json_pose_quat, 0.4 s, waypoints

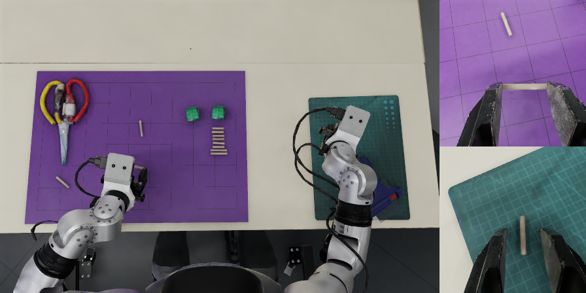R 338 -287 27, 59 -25 -77, -39 -92 0, 26. L 248 166 65, 64 -13 -76, -19 -98 0, 37. Camera 149 1 864, 18 -2 -98, -1 -100 2
{"right": {"position": [0.338, -0.287, 0.027], "rotation": [0.067, 0.923, -0.185, 0.331], "gripper": 0.026}, "left": {"position": [0.248, 0.166, 0.065], "rotation": [0.035, 0.933, -0.091, 0.346], "gripper": 0.037}}

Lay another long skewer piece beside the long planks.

{"left": {"position": [0.266, 0.024, 0.050], "rotation": [0.010, 0.915, -0.021, 0.403], "gripper": 0.024}}
